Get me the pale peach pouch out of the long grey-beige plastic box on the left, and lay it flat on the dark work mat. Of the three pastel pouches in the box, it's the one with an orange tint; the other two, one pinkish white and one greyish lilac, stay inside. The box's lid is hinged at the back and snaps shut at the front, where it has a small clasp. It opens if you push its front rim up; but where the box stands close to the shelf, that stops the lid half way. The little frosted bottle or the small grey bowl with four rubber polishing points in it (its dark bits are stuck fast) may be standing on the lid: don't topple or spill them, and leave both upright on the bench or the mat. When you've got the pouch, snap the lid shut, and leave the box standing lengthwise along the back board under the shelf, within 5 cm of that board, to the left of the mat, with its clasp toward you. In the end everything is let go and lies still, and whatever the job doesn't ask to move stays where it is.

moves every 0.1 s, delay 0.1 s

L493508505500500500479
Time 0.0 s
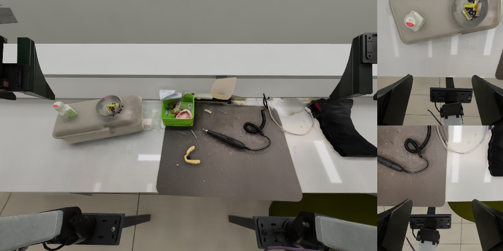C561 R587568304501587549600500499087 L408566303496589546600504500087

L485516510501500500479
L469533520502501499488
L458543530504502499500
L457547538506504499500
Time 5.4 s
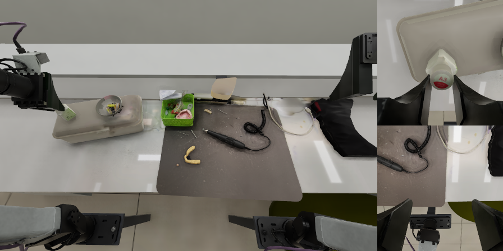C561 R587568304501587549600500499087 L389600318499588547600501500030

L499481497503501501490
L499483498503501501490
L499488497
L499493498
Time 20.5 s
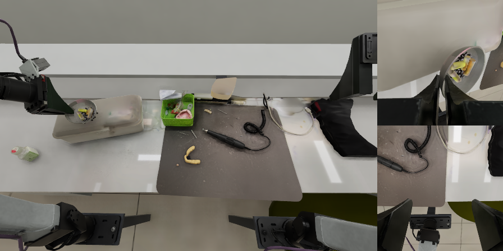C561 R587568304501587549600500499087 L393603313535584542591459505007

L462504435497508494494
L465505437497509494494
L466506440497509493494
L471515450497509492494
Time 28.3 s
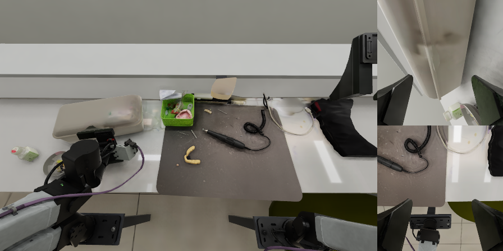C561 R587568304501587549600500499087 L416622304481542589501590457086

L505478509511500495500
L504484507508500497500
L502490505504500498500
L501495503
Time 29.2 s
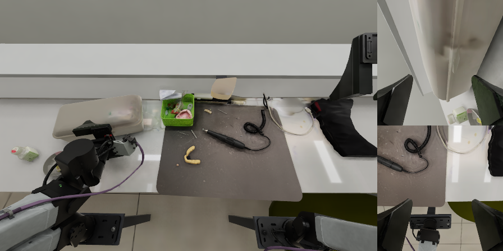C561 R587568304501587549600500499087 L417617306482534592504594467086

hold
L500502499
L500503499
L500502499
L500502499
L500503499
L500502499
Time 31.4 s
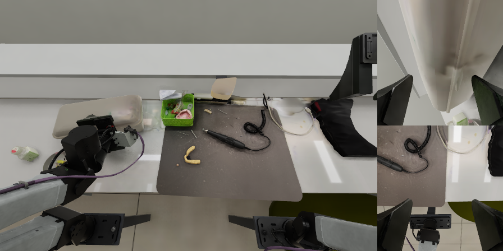C561 R587568304501587549600500499087 L415620314481540590507592461086

L500492508504502501500
L500486508506502502500
L500480508509502502500
L500474508511501502500
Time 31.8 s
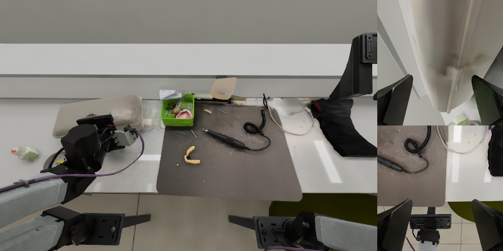C561 R587568304501587549600500499087 L415620314482540590506592460087

L499467508513501502500
L500460508515501502500
L500454508516501502500
L500457508515501502500
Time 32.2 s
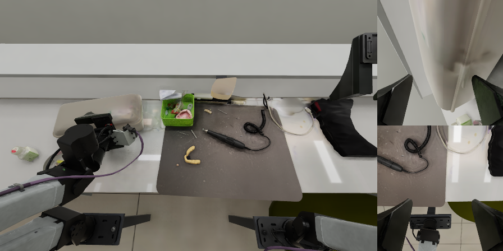C561 R587568304501587549600500499087 L415615314482536592505593465087

L499461508513500502500
L499468508511500502500
L499475507509499502500
L498483505507499502500
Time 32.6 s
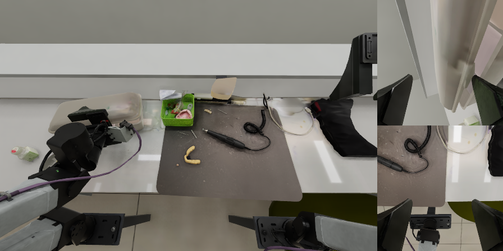C561 R587568304501587549600500499087 L415609315483530594505596471087

L498484505506499502500
L498484504506499502500
L498484504506499502500
L498485504506499501500
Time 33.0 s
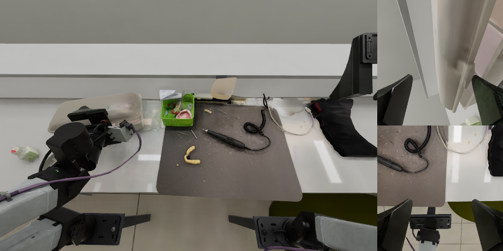C561 R587568304501587549600500499087 L415609315483529594503596471087

L498487504506499501500
L499490503504499500500
L500494502
hold
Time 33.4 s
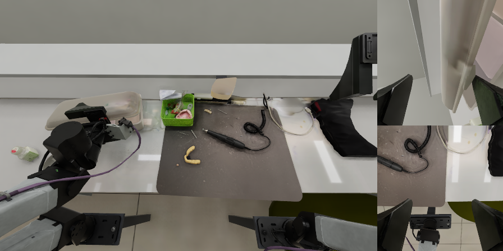C561 R587568304501587549600500499087 L415605316481524595503597476087

hold
L500503499
L500503499
L500503499
L501503499
L501504499
L501504499
L500504499
L501504499
L501504499
L501503499
L500503499
L500503499
L500503499
L499506502499500500475
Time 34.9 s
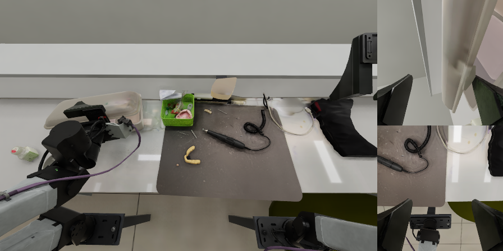C561 R587568304501587549600500499087 L415604316481523595503597477087

L498509506499500500475
L497515514498500500485
L496518522
L497511522
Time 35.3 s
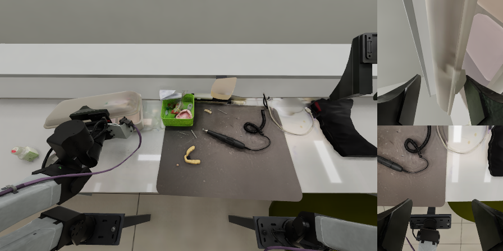C561 R587568304501587549600500499087 L414611318480529594502596471062

L499500522505501499500
L500488517508501498464
L501485514508501499464
L501485510507501499478
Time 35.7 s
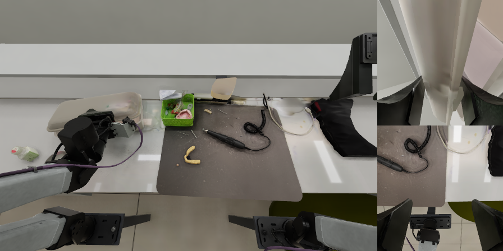C561 R587568304501587549600500499087 L413614321481530593502595470046

L501489509505501499481
L501490508505501499481
L501490508505501499481
L500492505504502499490
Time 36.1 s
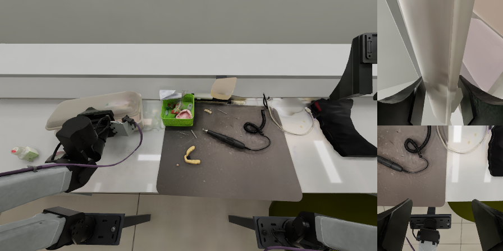C561 R587568304501587549600500499087 L413612322481528594502596472044

L500494502503504499490
L499495497502508499484
L497496491500512500486
L497500485498515501487
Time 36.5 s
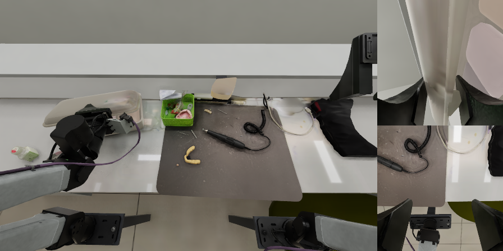C561 R587568304501587549600500499087 L413608324488523597504597478037

L497506480496516502490
L498509481495514503490
L500512484495512503491
L503515487494508503490
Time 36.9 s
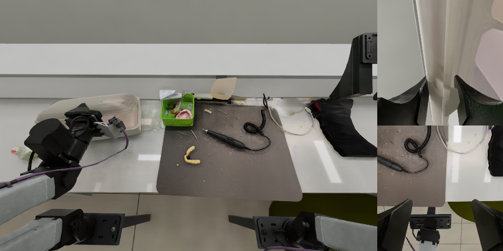C561 R587568304501587549600500499087 L410605321501521598502598479034

L504518488494505503490
L503519488493503503490
L503519488494503503490
L503519488493503503490
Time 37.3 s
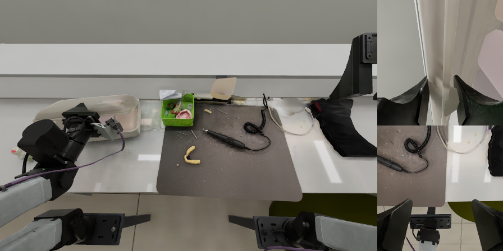C561 R587568304501587549600500499087 L410604321503520598501598480034

L503519490493502503490
L503519493493501502504
L502519495493501501500
L501519495493500501490
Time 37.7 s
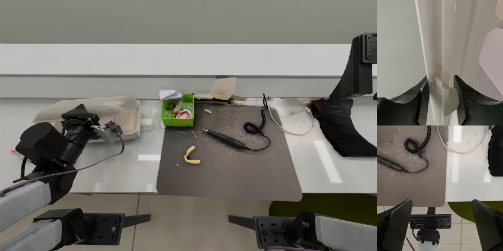C561 R587568304501587549600500499087 L411604320504520598499598480033

L501518495493500501490
L501518495493500501504
L501517496494500501500
L501516496494500501490
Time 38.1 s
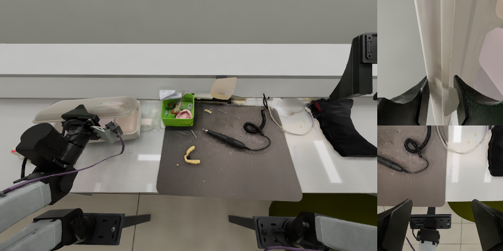C561 R587568304501587549600500499087 L410605319504520598498598481034

L501515496494500500490
L501515497494500499504
L501515497494500499500
L500507497493498499540
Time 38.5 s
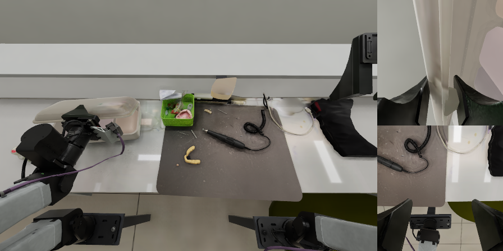C561 R587568304501587549600500499087 L410605319503519598498598481034

L500498496493495499540
L497470503494491498540
L492425517503485499516
L489414532501485497509
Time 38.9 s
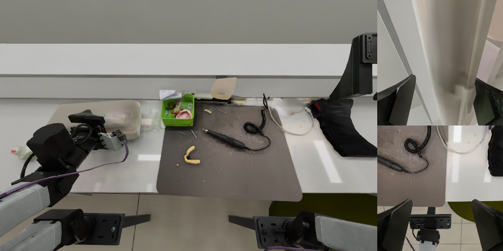C561 R587568304501587549600500499087 L413613316502544590494590456087

L487406543502486496500
L486410556503489495500
L487418562503491495500
L487430565504492495500
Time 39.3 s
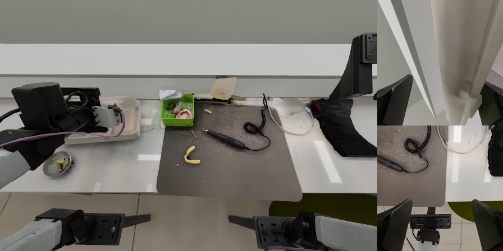C561 R587568304501587549600500499087 L413598329497559581495581441087

L486436566505492494500
L486442561508493494500
L487446558510493495500
L489450546513494495500
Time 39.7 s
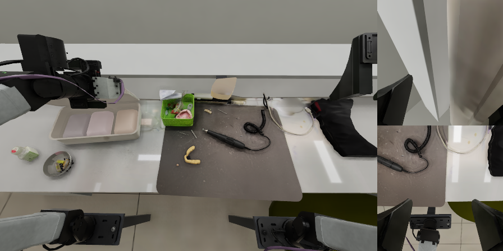C561 R587568304501587549600500499087 L411593344496569572497572431087

L489453539514493495500
L488455530516493496500
L488453528518493496500
L488452527520493496500
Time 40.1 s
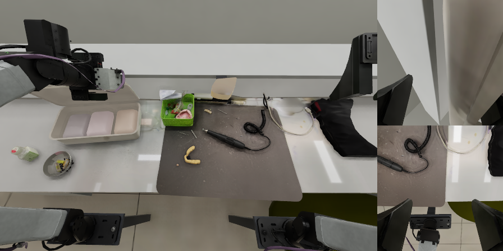C561 R587568304501587549600500499087 L411594347497573568497568427087

L488450528520493496500
L488449528521493496500
L488449529521493496500
L490451527521494497500
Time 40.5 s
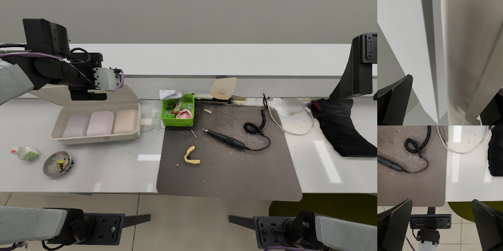C561 R587568304501587549600500499087 L409592347496572569500569428087

L495458525519496498500
L498467521516497499500
L499473518514498499500
L500478515511499500500
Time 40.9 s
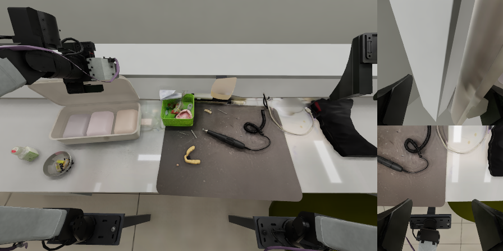C561 R587568304501587549600500499087 L408587350495566575504575434087

L500483511509500501500
L500487508507500501500
L500491505504500501500
L500495502
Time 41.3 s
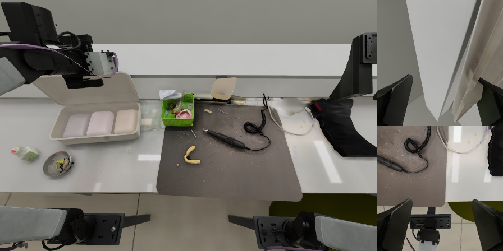C561 R587568304501587549600500499087 L408583353494561579504579439087

L500498500
hold
hold
hold
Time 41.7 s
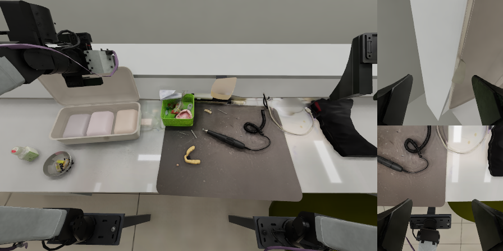C561 R587568304501587549600500499087 L408582353494560580504580440087

L504500484499497495500
L508500469498492490500
L513502445496485481500
L520510424492481474500
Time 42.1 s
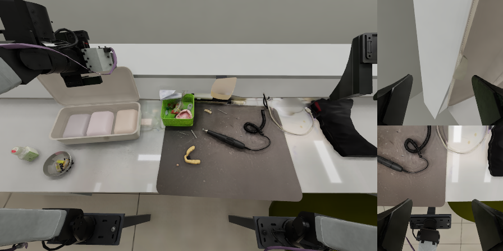C561 R587568304501587549600500499087 L409579349493558581513581443087

L524527424488476469500
L524541432485472466500
L524557447482468464500
L524566455480466463500
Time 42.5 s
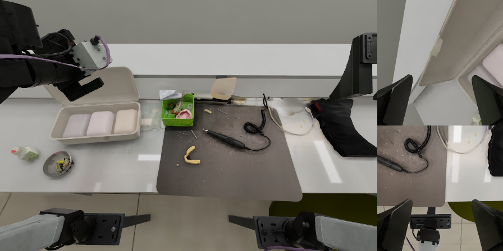C561 R587568304501587549600500499087 L416580332495562579549570448087

L524566459481464463500
L525565462482463463500
L526566464482463464500
L526566466482463464500
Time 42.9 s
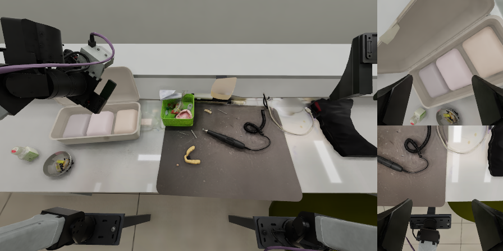C561 R587568304501587549600500499087 L424593325495571571584541465087

L524568471483464465500
L523568476485465465500
L519563486489470471500
L515555495492475476500
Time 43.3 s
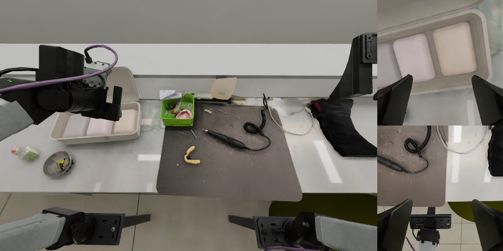C561 R587568304501587549600500499087 L429610318495580560599510494087

L511538498495484484500
L508525497497491489500
L505516494497495493500
L503516492496497495500
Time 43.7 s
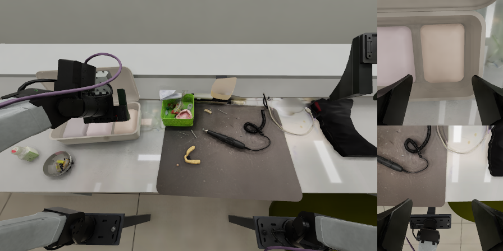C561 R587568304501587549600500499087 L431616320497580560600499507087

L501517489494499497500
L501518488494500498500
L500516488494500498500
L500512491495500499500
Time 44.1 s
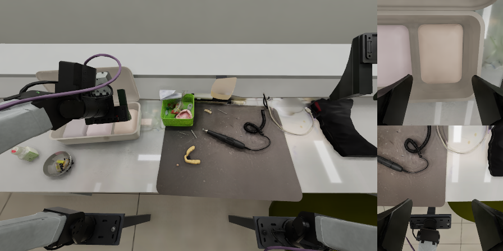C561 R587568304501587549600500499087 L432618319498581559600497508087

L500506496
L500503497
L500501498
L499500498
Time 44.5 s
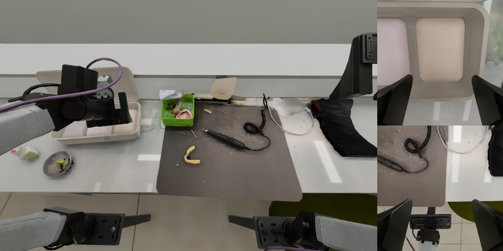C561 R587568304501587549600500499087 L432620318499582557600496508087

L499501498
L499501498
L499500498
L499500498
L499501498
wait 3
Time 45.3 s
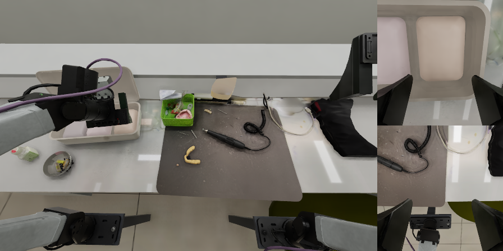C561 R587568304501587549600500499087 L432620317499583556600496508087

L500502504
L500505509
L500512515501499500500
L500516521
L501517522505499499500
L501517520507500499500
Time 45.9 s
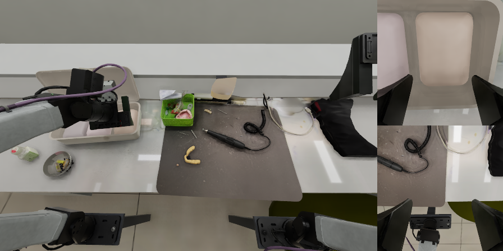C561 R587568304501587549600500499087 L431627319497586551600497509087

L501518516507500499500
L500519512506500499500
L499518510505500500500
L498514508504500501500
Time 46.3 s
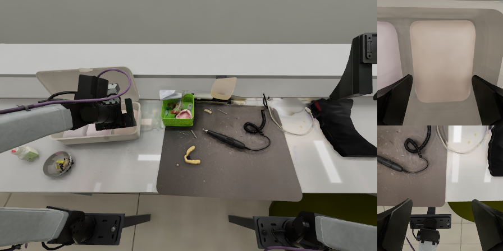C561 R587568304501587549600500499087 L432633321500584554599495509087

L496508507504500501500
L497504506504500501500
L498502505503500502500
L498502505503500502500
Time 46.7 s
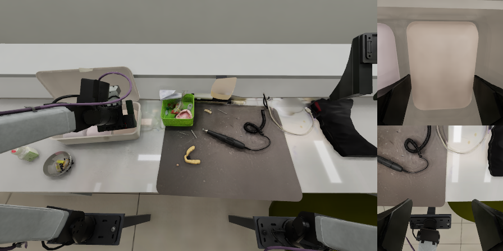C561 R587568304501587549600500499087 L432635321500584554599494509087

L498502505503500502500
L498502505503500502500
L498501504503500502500
L499501504
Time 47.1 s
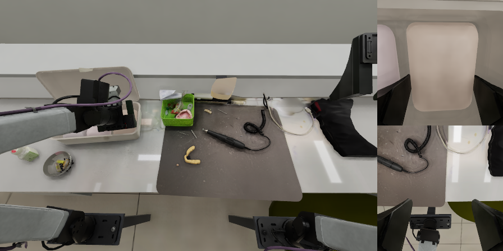C561 R587568304501587549600500499087 L431635322500583556599495509087

L499500503
hold
hold
hold
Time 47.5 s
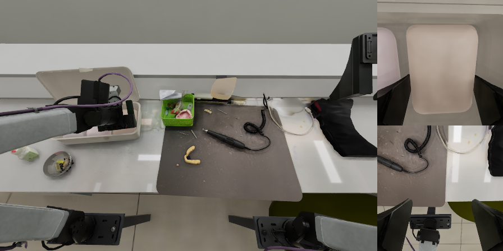C561 R587568304501587549600500499087 L431635323499582557599495509087

L499499500500500500463
L499499500500500500463
L499499499500500500468
L500500499500500500471
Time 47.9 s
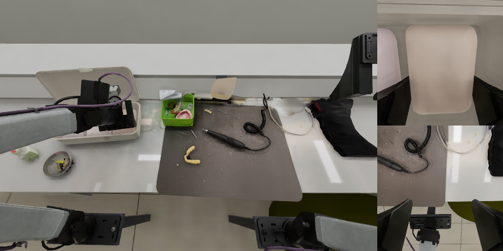C561 R587568304501587549600500499087 L431635323499582557599495509080

L500499499500500500471
L500499499500500500472
L500493499
L500486500
L500468499
L501450499
L504433496
L507420499504500499490
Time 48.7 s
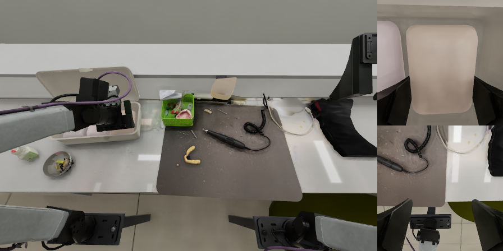C561 R587568304501587549600500499087 L430630320497585552599498510079

L509427498505500498490
L510443494503500498490
L508464492
L506476493
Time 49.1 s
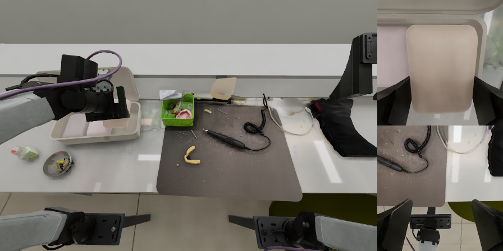C561 R587568304501587549600500499087 L431616320496584554600499509079

L506477498503499497490
L506474504506499496490
L507473506507499496490
L507473507507499496490
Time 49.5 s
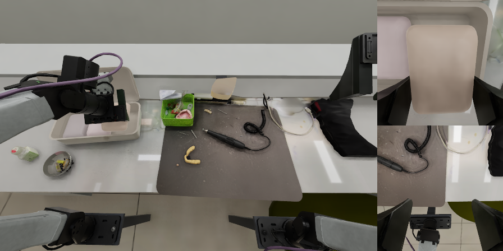C561 R587568304501587549600500499087 L431617318496586551600500509079

L507475507507500496490
L506481507505500497490
L504492503502500498490
L503500500
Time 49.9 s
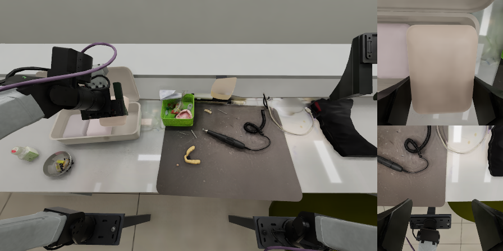C561 R587568304501587549600500499087 L432610320497582557599497510079

L502503499
L501503499
L501503500
L501502500
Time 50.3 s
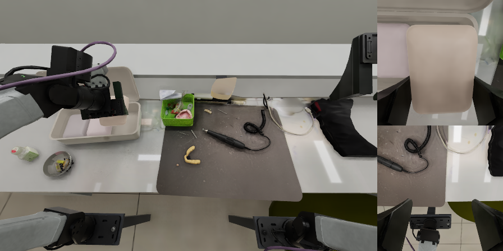C561 R587568304501587549600500499087 L432610320497582556599496510079

L500502501
L500502501
L500502501
L500502501
L500502501
L500502501
L500502501
L500502500
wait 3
L515500494500508500490
L529499488501517500490
L552499478501530500490
L565498469501540500490
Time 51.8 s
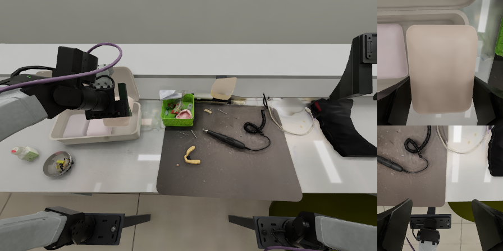C561 R587568304501587549600500499087 L440610318504583556600496497079

L572497463501545501490
L572496460501547501490
L571496459501547501490
L569495461501547501490
